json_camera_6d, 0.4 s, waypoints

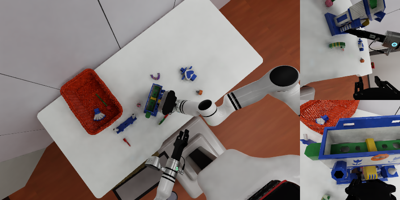R 49 14 791, -48 -8 88, 32 -94 9, 16. L 164 162 720, 40 -78 48, 35 -35 -87, 39. Camera 825, 0 -9 -100
{"right": {"position": [0.049, 0.014, 0.791], "rotation": [-0.817, -0.328, -0.475, 0.324, -0.941, 0.092], "gripper": 0.016}, "left": {"position": [0.164, 0.162, 0.720], "rotation": [-0.847, -0.516, -0.129, 0.346, -0.351, -0.870], "gripper": 0.039}}

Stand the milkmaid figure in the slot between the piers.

{"right": {"position": [0.050, 0.014, 0.792], "rotation": [-0.818, -0.327, -0.473, 0.324, -0.942, 0.090], "gripper": 0.034}, "left": {"position": [0.164, 0.162, 0.720], "rotation": [-0.847, -0.516, -0.129, 0.346, -0.351, -0.870], "gripper": 0.040}}
